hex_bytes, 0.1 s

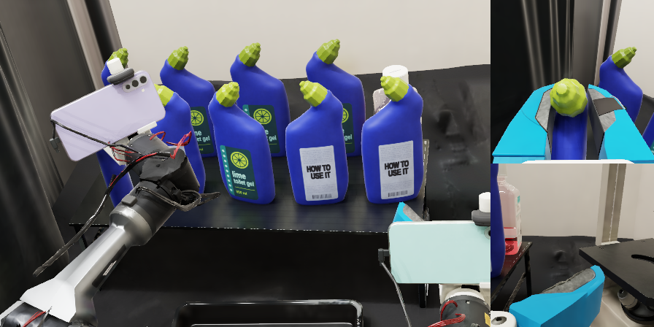R 201 647 757, 25 0 97, 97 3 -25, 141. L -339 536 983, -51 7 86, 86 -1 52, 36. Camera 883, -9 57 82, 99 16 0

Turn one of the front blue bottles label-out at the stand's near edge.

8008008008008008000007F88027FF800800800FFF
